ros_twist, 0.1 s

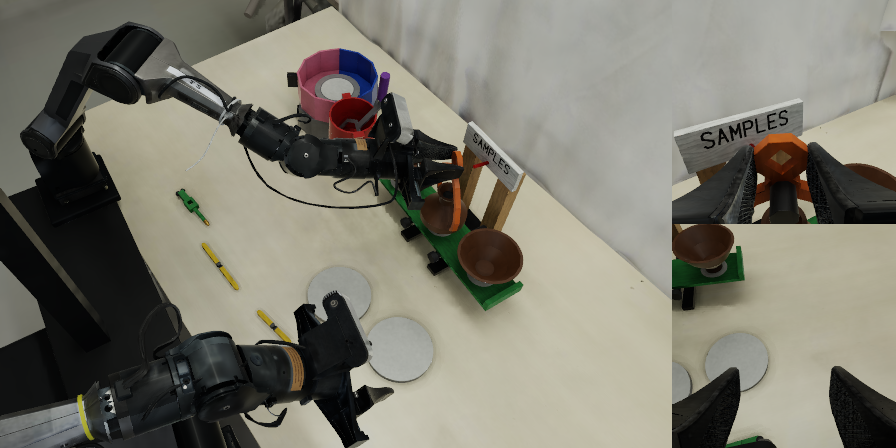R 212 -335 216, 73 -13 -67, -18 -98 0, 56. L 483 -135 233, 89 -41 -20, -41 -91 0, 32. Camera 48 -518 870, 30 48 -82, 85 -52 1

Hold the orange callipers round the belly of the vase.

right_twist: {linear: {x: 0.000, y: 0.000, z: 0.000}, angular: {x: 0.00, y: 0.00, z: 0.00}}
right_gripper: {position: 0.056}
left_twist: {linear: {x: 0.000, y: -0.001, z: -0.026}, angular: {x: 0.00, y: 0.00, z: 0.00}}
left_gripper: {position: 0.000}
